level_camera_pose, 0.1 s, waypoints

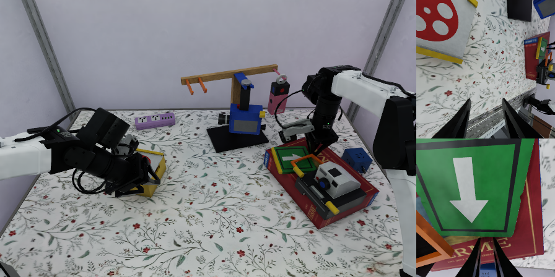R 316 565 592, -1 100 -6, -5 6 100, 18. L -156 515 424, 50 82 27, 84 -53 6, 51. Camera 647, -1 65 76, 100 1 0
R579641398499600494495506600018 L461629356550582527584447506051

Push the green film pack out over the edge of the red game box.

R580640399500600499495501600018 L461629356550582528584447506052
